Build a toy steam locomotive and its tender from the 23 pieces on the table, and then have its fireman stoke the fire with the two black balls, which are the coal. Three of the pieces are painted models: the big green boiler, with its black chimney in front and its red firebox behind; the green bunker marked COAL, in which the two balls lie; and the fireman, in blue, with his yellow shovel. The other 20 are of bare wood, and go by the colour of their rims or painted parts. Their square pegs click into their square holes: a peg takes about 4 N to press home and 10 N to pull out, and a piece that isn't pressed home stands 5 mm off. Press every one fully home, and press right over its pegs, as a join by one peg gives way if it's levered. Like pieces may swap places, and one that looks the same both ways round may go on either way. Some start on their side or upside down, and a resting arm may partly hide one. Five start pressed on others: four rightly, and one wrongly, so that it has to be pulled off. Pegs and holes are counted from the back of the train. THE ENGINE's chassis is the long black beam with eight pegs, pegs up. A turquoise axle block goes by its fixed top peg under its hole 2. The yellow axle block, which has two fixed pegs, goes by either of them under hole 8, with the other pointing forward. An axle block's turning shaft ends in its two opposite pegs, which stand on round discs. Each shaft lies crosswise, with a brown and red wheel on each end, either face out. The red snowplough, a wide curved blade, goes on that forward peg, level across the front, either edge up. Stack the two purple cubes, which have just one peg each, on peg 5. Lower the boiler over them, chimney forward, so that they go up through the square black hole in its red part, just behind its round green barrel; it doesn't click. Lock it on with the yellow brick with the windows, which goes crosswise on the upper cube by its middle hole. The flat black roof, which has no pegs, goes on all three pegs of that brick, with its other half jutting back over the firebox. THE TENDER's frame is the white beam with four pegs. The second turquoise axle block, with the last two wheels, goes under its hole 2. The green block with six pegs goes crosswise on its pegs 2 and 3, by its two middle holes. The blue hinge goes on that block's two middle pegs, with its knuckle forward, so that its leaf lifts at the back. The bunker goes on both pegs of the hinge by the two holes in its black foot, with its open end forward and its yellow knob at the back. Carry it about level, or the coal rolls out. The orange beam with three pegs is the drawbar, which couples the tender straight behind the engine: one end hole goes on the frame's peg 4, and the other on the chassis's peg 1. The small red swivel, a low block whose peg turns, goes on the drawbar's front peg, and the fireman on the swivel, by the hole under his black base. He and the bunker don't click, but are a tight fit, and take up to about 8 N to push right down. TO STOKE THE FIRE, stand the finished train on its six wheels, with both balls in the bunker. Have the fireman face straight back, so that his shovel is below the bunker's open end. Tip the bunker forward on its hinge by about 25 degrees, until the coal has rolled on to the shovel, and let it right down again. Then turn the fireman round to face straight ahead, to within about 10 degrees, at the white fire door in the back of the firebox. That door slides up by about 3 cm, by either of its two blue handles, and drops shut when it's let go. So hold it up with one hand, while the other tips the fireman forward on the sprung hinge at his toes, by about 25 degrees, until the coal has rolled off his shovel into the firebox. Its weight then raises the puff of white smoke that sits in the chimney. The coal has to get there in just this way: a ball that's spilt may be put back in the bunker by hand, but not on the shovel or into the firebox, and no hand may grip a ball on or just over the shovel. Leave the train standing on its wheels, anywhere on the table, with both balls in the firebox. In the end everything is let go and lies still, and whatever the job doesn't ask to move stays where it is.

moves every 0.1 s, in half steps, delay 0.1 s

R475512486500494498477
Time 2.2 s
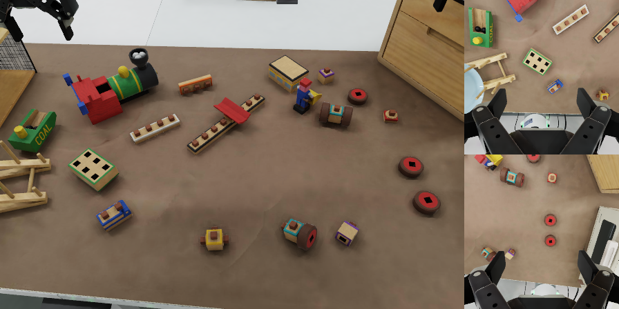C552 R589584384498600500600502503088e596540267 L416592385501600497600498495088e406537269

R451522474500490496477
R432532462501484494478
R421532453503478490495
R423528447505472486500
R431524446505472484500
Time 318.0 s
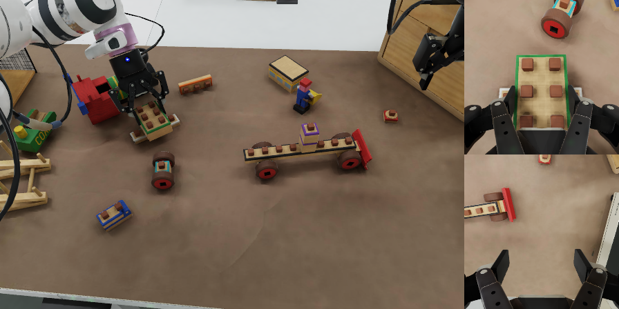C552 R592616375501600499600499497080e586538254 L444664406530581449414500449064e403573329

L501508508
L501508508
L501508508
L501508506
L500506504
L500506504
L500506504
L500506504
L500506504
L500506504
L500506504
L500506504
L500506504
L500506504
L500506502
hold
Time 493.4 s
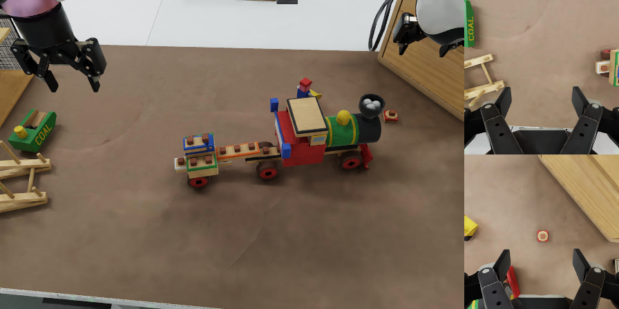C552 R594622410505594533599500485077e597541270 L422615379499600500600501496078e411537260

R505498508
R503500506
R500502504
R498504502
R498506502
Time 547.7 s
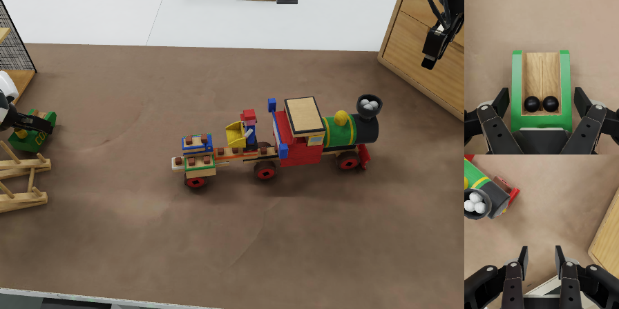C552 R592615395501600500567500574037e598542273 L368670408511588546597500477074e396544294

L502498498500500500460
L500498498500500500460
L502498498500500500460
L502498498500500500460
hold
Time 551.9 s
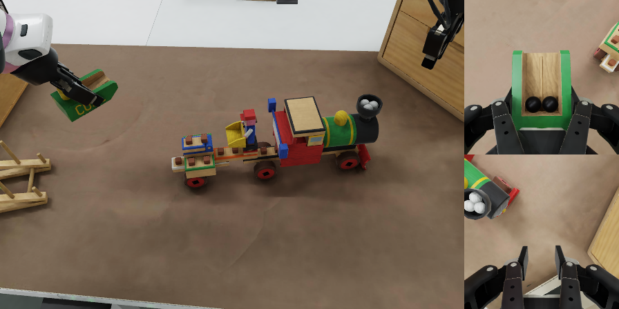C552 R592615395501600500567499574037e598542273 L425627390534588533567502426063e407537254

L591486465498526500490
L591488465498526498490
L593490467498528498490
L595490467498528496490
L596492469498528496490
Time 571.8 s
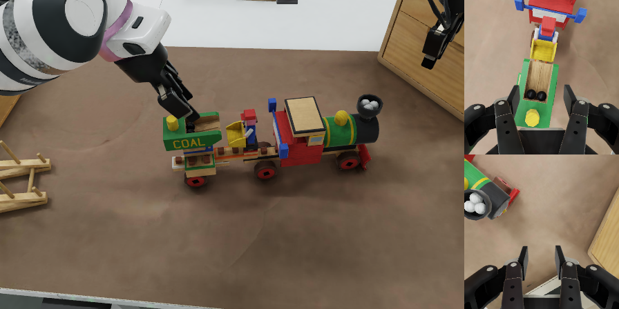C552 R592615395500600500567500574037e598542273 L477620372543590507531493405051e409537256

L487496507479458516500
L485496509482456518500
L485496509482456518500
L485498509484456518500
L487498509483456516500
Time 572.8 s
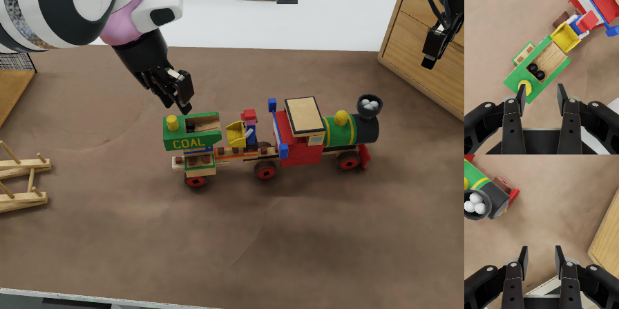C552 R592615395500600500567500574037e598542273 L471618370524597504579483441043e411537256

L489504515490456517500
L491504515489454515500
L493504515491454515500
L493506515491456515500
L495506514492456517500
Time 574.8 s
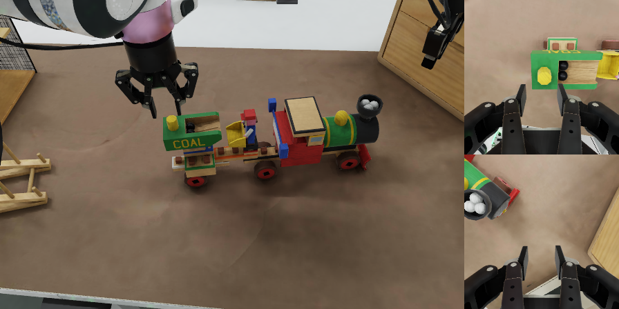C552 R592615395500600500567500574037e598542273 L465621370499600500599501511043e414537262

L507502511
L505502510
L503500506
hold
hold
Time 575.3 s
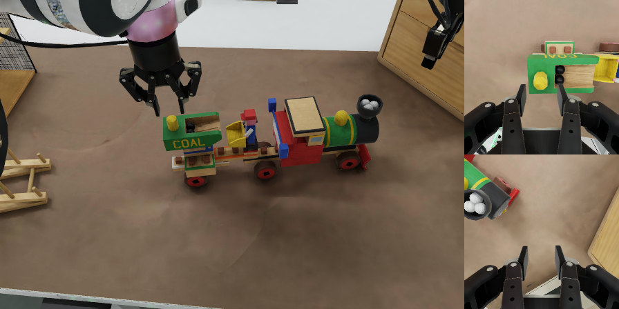C552 R592615395500600500567500574037e598542273 L467621371500600500600500510043e415537264

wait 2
L498516498
L498528498
L498536496
L495540494
L495538494
L496534496
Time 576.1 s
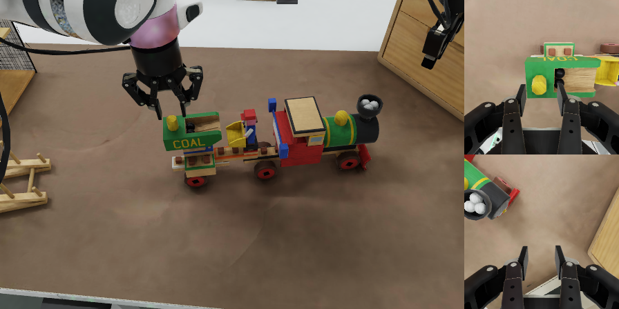C552 R592615395500600500567500574037e598542273 L467625372500600501600500510043e415538265

L496530496
L495526494
L495524494
L495524494
L495524494
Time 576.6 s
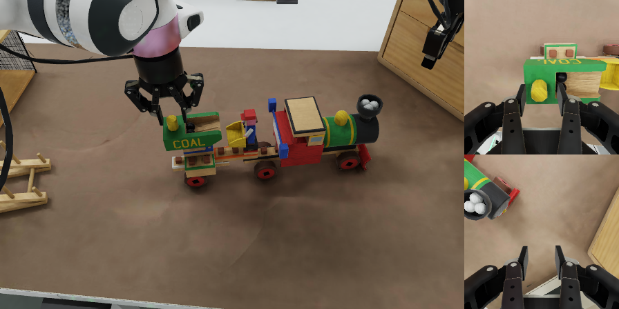C552 R592615395500600500567500574037e598542273 L467629372500600500600500510043e415538266

L495520494
L495514494
L495510494
L497508494
L497508494
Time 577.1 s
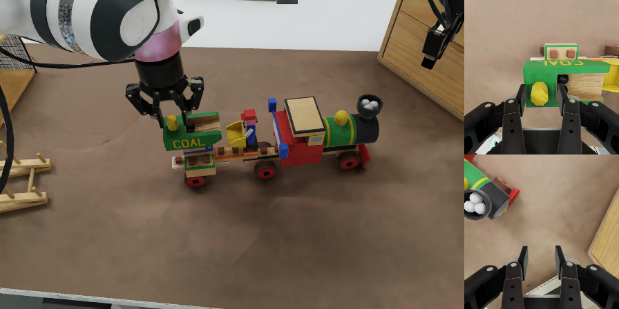C552 R592615395500600500567500574037e598542273 L467630372500600500600500510043e415538266

L498506496
L498502496
hold
L500496498500500500460
L500496498500500500460
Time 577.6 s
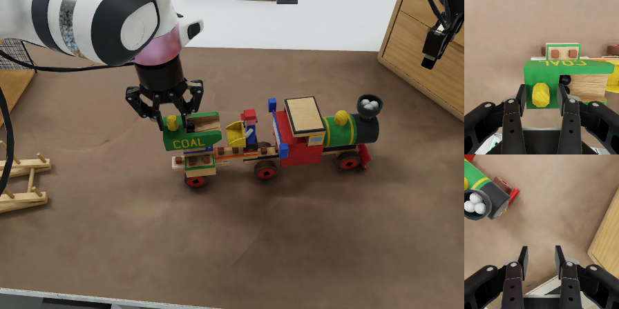C552 R592615395500600500567500574037e598542273 L466632371500600500599500510042e415538266

L500496498500500500460
L500496498500500500475
L500496498500500500479
L500496498500500500479
L500496498500500500479
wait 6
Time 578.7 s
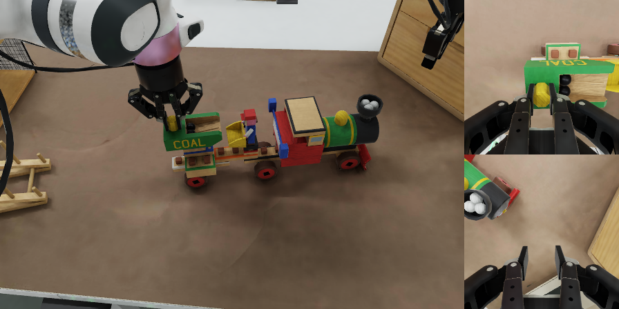C552 R592615395500600500567499574037e598542273 L466632371499600500600500510021e415538266

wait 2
L502496500499500506490
L506494499499500510490
L508492499497500516490
L510490501496500518490
L514490503494500521490
L519490506494500521490
L523492510492500519490
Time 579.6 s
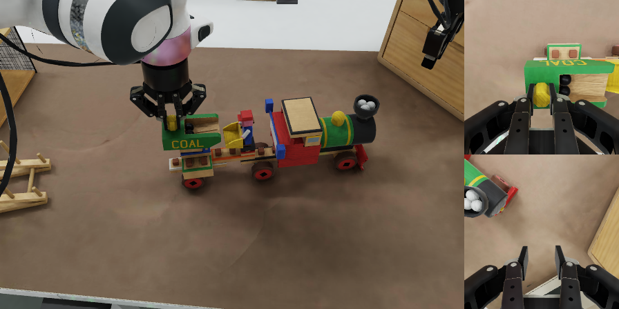C552 R592615395500600500567500574037e598542273 L466630370489599502599510510021e415538267

L525492510492500519490
L523492512492500519490
L525492512492500519490
L525492512492500519490
L525492512492500519490
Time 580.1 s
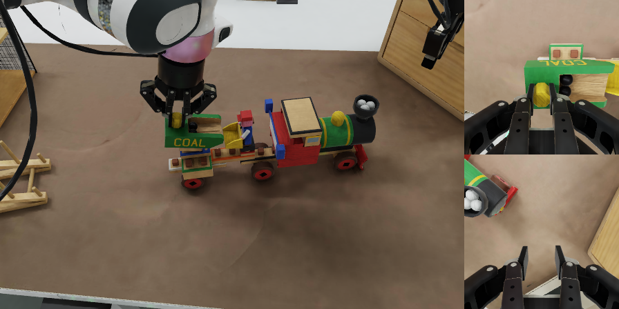C552 R592615395500600500567499574037e598542273 L468628370477597501597523510021e416539273

L525494512492500517490
L525494512492500517490
L525494512492498517490
L525494512492498519490
L525494512492500519490
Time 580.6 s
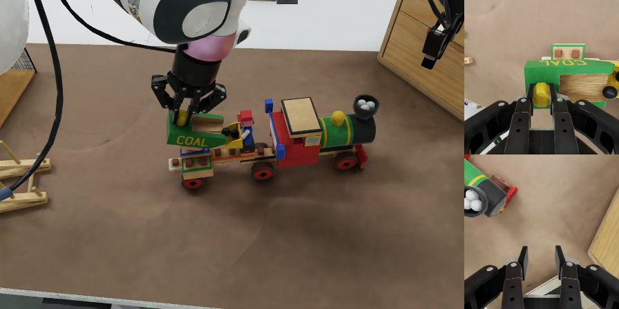C552 R592615395500600500567499574037e598542273 L471627370466594499593534510021e418540281

L525494512492500519490
L521496510491500513490
L517498510493500507490
L513500511492500503490
L509500509
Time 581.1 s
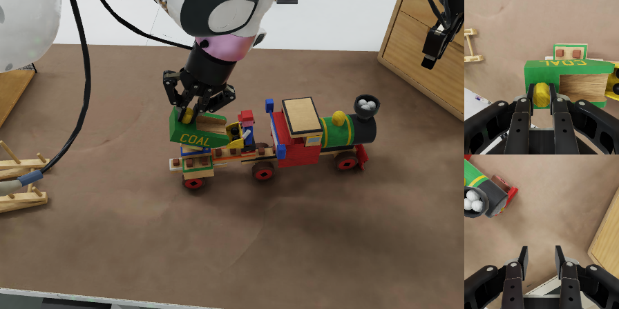C552 R592615395500600500567499574037e598542273 L473626371457590498590543510021e420543288

L509500509
L509500507
L509502507
L507502507
L505502506
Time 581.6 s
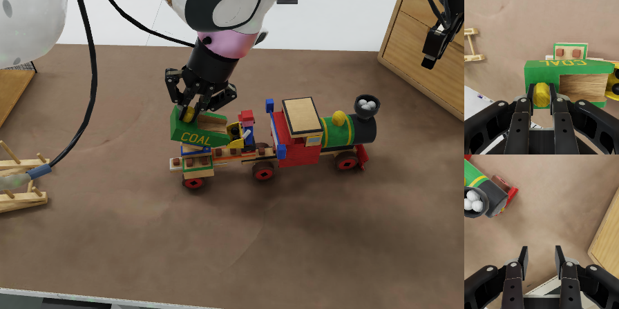C552 R592615395500600500567499574037e598542273 L474626371457590496589544509021e421544290

L502502502
hold
L496502500
L496502500
L496502500
L496502500
L496502500
L496502500
L496502500
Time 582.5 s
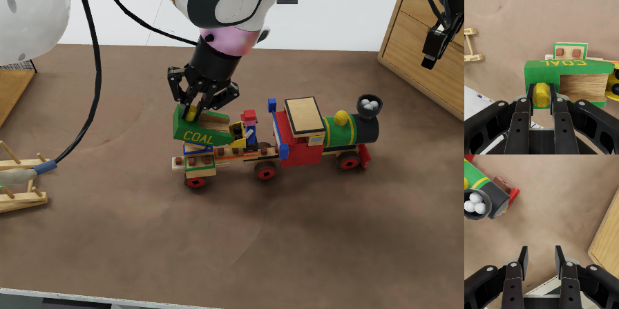C552 R592615395500600500567500574037e598542273 L475626372457590495590543509021e421545292

L496502500
L490506499503500492490
L484508497504500482490
L478514496504500474490
L473516494505502465490
L473518492507502463490
L473520492507502463490
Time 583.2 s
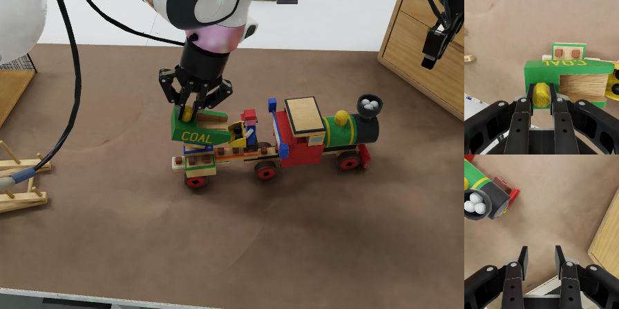C552 R592615395500600500567500574037e598542273 L472627372467594495594533510021e418542286

L473520490509502463490
L473522490509502463490
L475522490509502463490
L477520492509502465490
L481520492507502471490
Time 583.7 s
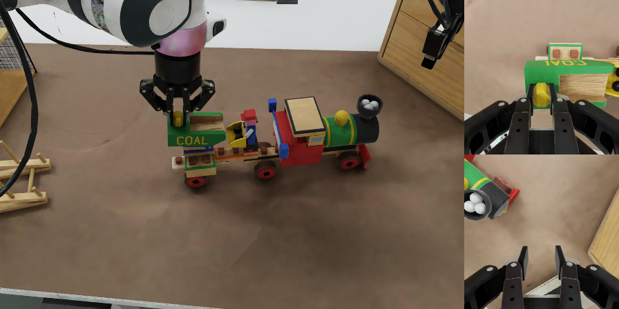C552 R592615395500600500567500574037e598542273 L468630372487599497599513511021e416539274

L485520493506502477490
L489516493505502484490
L491518495503502490490
L493518495503502492490
L494518497501502494490
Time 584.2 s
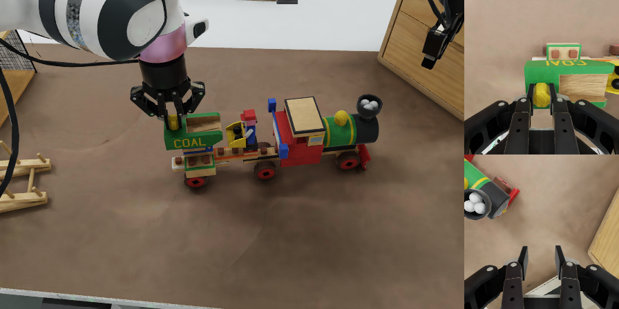C552 R592615395500600500567500574037e598542273 L467631371496600499599504510021e415538268

L494518497501500494490
L496510498501500494490
L498504498501500492490
L498502498501500492490
L498504498501500492490
L498502498501502494490
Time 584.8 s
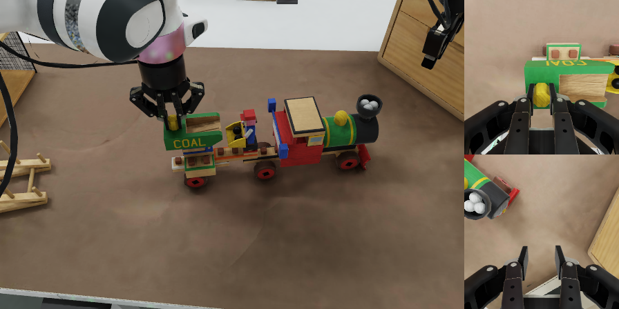C552 R592615395500600500567500574037e598542273 L467631371497600499599503510021e415538267

L498502498501502494490
L498502498501502494490
L498502498501500494490
L500502498501500494490
hold
hold
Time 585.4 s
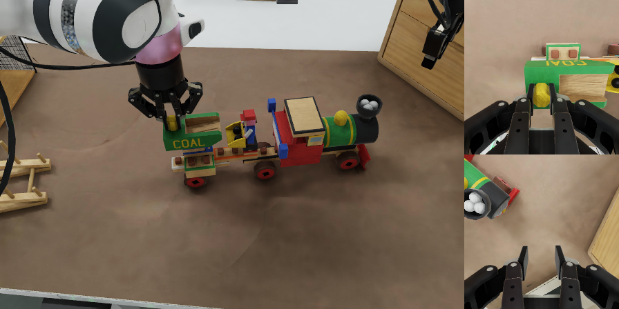C552 R592615395500600500567500574037e598542273 L466632371499600499599501510021e415538267

hold
hold
L504500500500500500514
L504500500500500500514
L504500500500500500514
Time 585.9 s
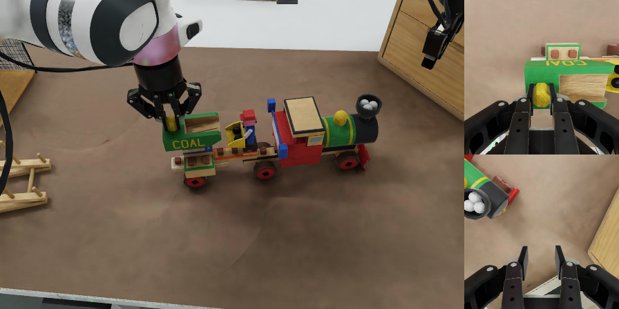C552 R592615395500600500567500574037e598542273 L466632371500600500599500510025e415538266

L504500498500500500506
L504500498
hold
hold
hold
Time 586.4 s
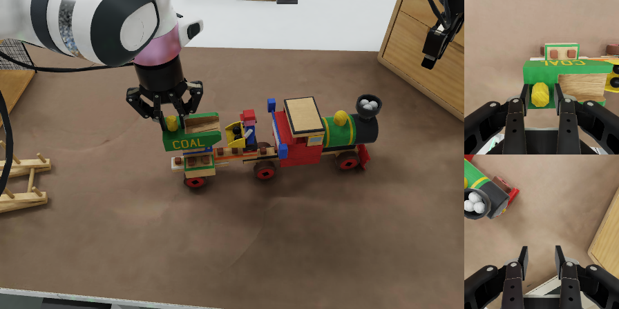C552 R592615395500600500567500574037e598542273 L466631371500600501600500510035e415538265

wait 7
L500464500
L502426500500502500500
L506424499500518500500
L512434495498534502500
L520458494496546502510
L526476496494552503510
L532486499492556503509
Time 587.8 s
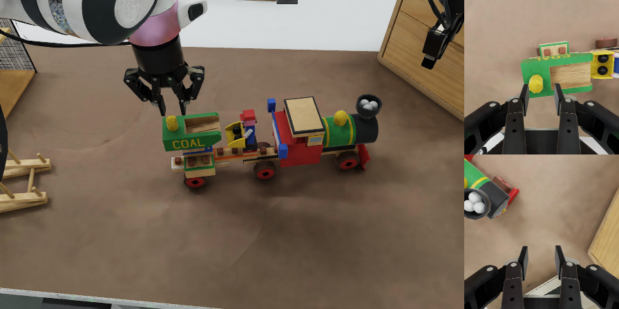C552 R592615395500600500567500574037e598542273 L469622372500600503600500496040e415537263

L537488505492556503500
L543492508492558503500
L547492512492558503500
L551494513494558505500
L554496515494558505500
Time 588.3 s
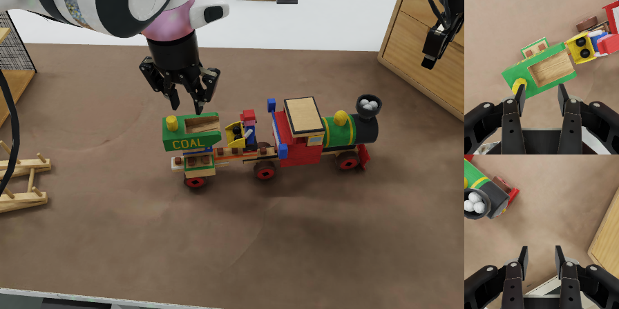C552 R592615395500600500567500574037e598542273 L476620371502600503593499464045e415538266

L558496515495558507500
L558498515495558507500
L558498517495558507500
L558498517494558505500
L556500519494558505500
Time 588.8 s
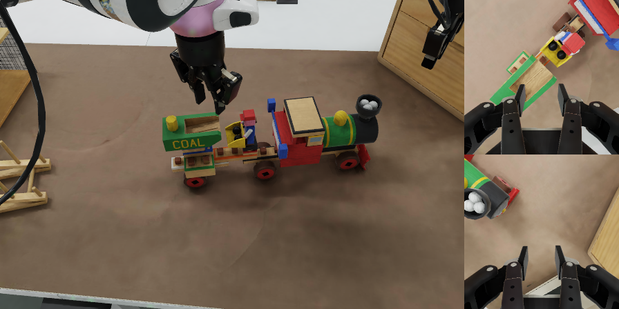C552 R592615395500600500567500574037e598542273 L487619372502600503576501435045e416539273

L554500519494558505500
L552502517495558507500
L550502517495558507500
L546502516495558507500
L542504516494558505500
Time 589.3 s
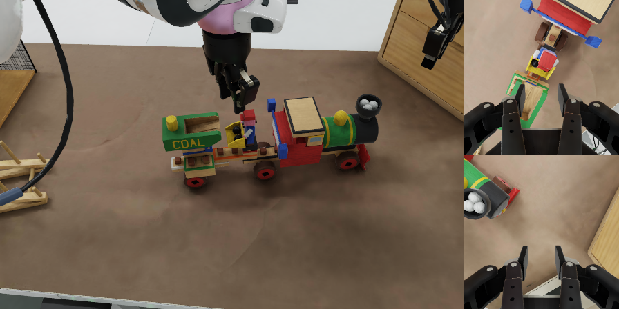C552 R592615395500600500567500574037e598542273 L497620373502600503550502414045e418540280

L528502516494544505500
L521502514494542505500
L517502514495544507500
L511502511497538506500
L507506511496530504500
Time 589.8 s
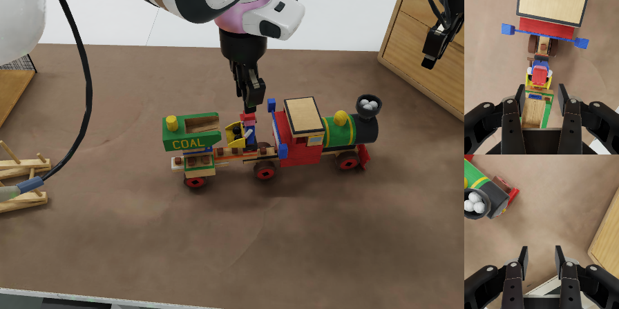C552 R592615395500600500567500574037e598542273 L503620374502600502525502403045e420542285

L503512510496522504500
L501516510496520504500
L501518510496518504500
L503516512496516504500
L501512512498512504500
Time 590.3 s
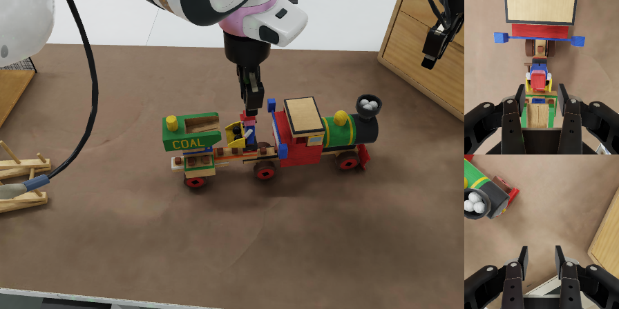C552 R592615395500600500567500574037e598542273 L504622374501600501514501401045e420543287

L501506512498508504500
L501502512500506502500
L501500512500506502500
L501500512500506502500
L501500512
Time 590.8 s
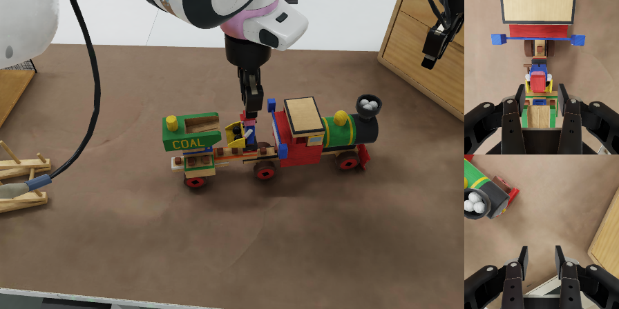C552 R592615395500600500567500574037e598542273 L504623375500600501511501401045e420543288

L501502508
L498502504
L496500500
L494498497
L494496497
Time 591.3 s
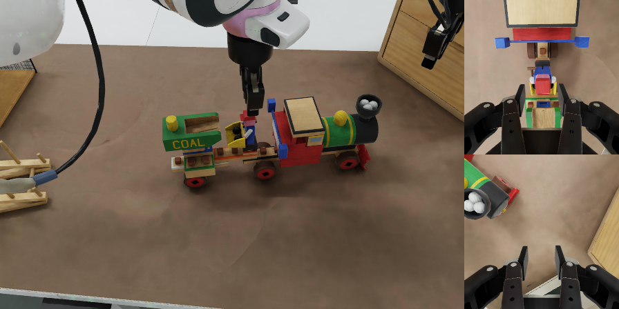C552 R592615395500600500567500574037e598542273 L505624376500600501510501400045e421544290

L496496496
L498498496
L498500496
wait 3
L496516496
L496530496
L496536496
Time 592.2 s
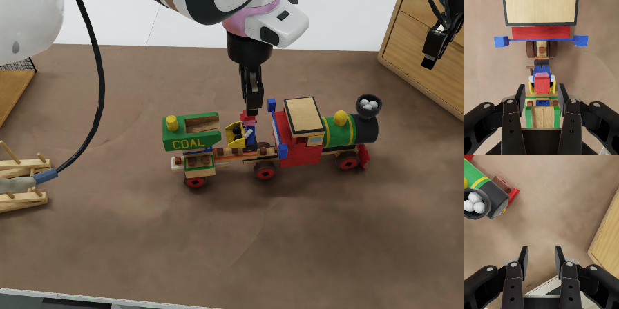C552 R592615395500600500567500574037e598542273 L504624376500600500510500400045e421544290

L498538500
L502538504
L505534508
L507534509
L507526509
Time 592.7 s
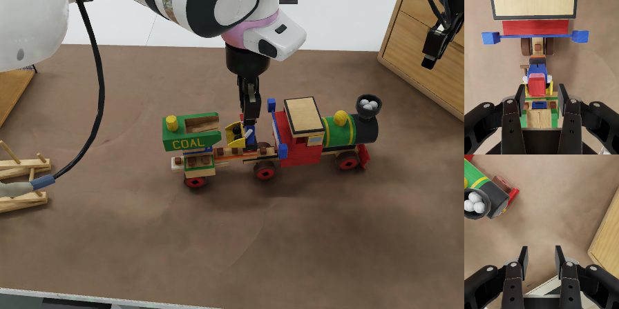C552 R592615395500600500567499574037e598542273 L503629374498600498509499400045e421544290

L507524511504498496500
L507524511504498496500
L507524511504498496500
L507526511506498495500
L507522511506498497500
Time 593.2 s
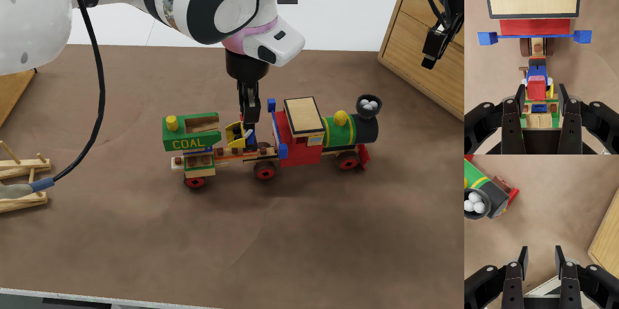C552 R592615395500600500567499574037e598542273 L503631374498600498509498400045e421544291

L507518509506498497500
L507514509504498498500
L509512509504496496500
L509512509504496496500
L509512509504496496500
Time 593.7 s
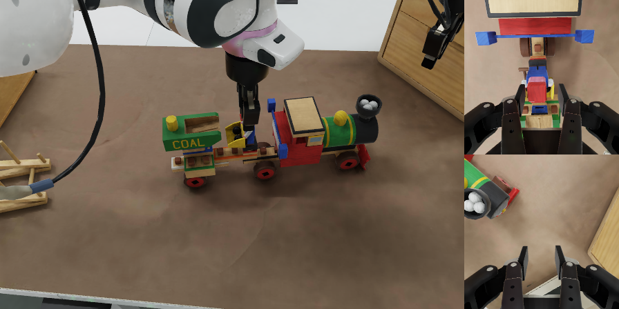C552 R592615395500600500567499574037e598542273 L503633374498600499509499400045e421544291

L507512507
L505508506
L502504502502498500460
L502500500502498500460
L502498500502498500460
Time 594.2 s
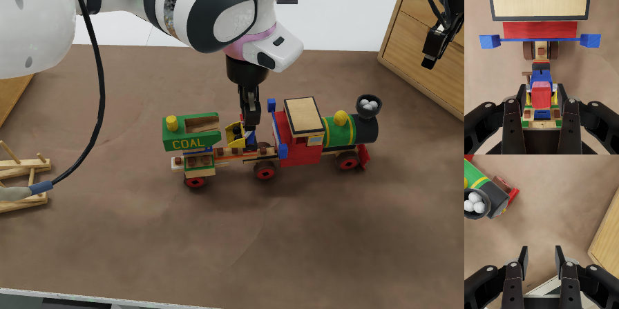C552 R592615395500600500567499574037e598542273 L503634376500600500510500400035e421544291

L502498498500500500473
L500498498500500500477
L500498498500500502477
L500498498500500502477
hold
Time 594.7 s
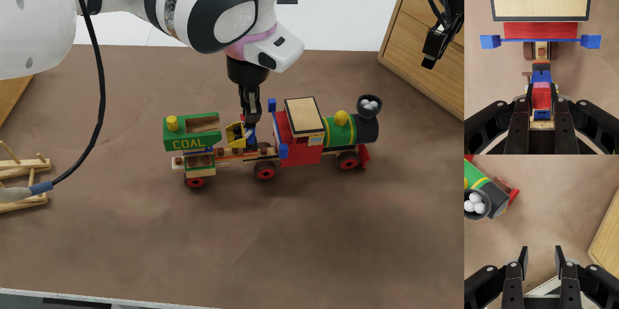C552 R592615395500600500567499574037e598542273 L504634376500600500511500401023e421544291

hold
hold
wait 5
R475504486504506502500 L500498498500488500490
R447508471510512501500 L500500498500478500490
R428512458514516503500 L500500498500470500490
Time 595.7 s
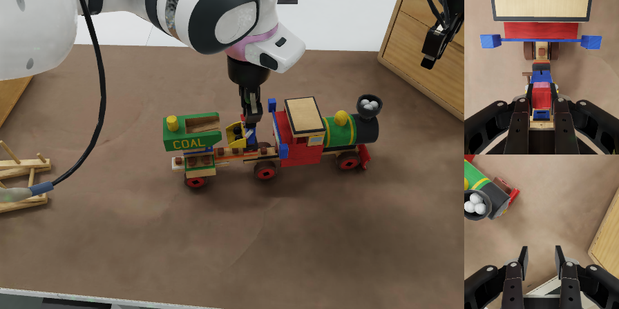C552 R591615395500600500568499574037e598542273 L504634376500600501513501401023e421544291

R415516446520520504500 L500500498500466500490
R414516434527524506500 L500500498500462500490
R421516429527526508500 L500500498500464500490
R423518423529528509500 L500500498500462500490
R425520423529530511500 L500500498500462500490
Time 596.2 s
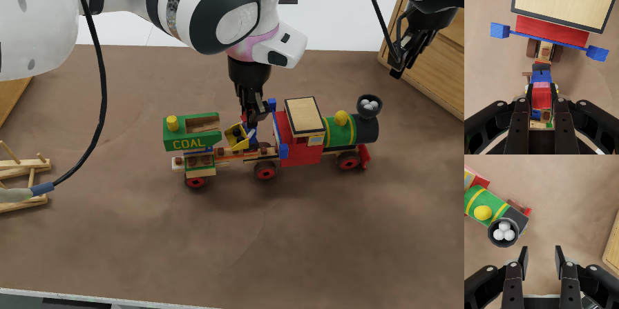C552 R576617390500599511576492565037e594539263 L504634375499600501534501406023e421544291

R429522426527528512500 L500500498500464500490
R429524426527530514500 L500500498500462498490
R429524426527530514500 L500500498500462498490
R433524430527528514500 L500500498500462498490
R433526430527528514500 L500500498500462498490
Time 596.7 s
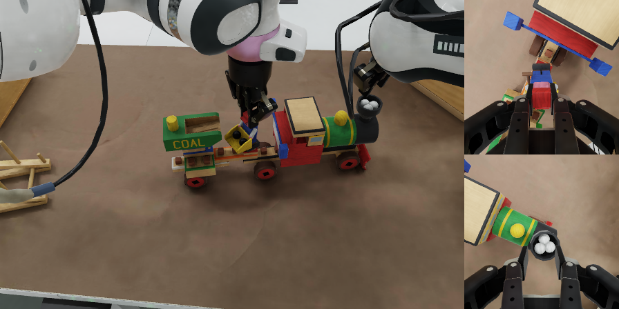C552 R560620381498596527585488551037e591537248 L504634375499600501555502417023e422544291

R433528430528528516500 L500500498498462498490
R438526433528528516500 L500500498498464498490
R440528433528528518500 L500500498498462498490
R440528433528528518500 L500500498498462498490
R444528435526528518500 L500500498498462498490
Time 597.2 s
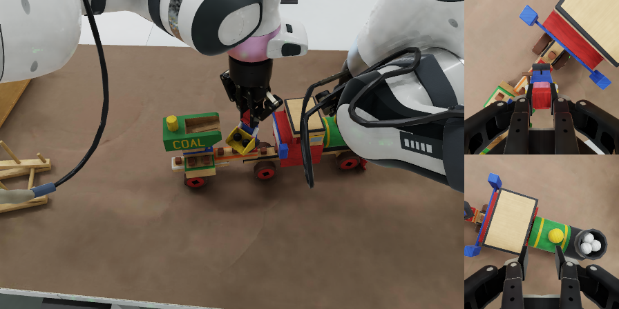C552 R544624372495591541593489536037e587538236 L504634375498600501573502432023e422544290

R446530437526528518500 L500500498498462498490
R448530439528528518500 L500500498498462496490
R455528446528526516500 L500500498498462496490
R482522461521522510500 L500500498498472496490
R495520470517518506500 L500500498498476496490
